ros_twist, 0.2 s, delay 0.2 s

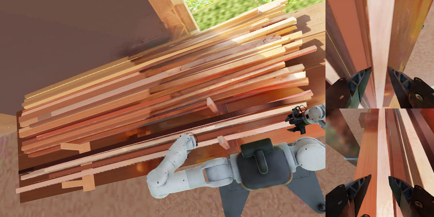R 176 -210 71, -1 56 -83, 100 0 0, 43. L 191 446 71, 0 35 -94, -100 0 0, 40. Camera 1 5 1708, 28 29 -92, -20 -92 -35

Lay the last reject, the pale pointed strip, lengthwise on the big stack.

right_twist: {linear: {x: 0.001, y: 0.000, z: 0.002}, angular: {x: 0.00, y: 0.00, z: 0.00}}
right_gripper: {position: 0.043}
left_twist: {linear: {x: -0.005, y: -0.001, z: 0.001}, angular: {x: -0.01, y: 0.01, z: 0.00}}
left_gripper: {position: 0.040}
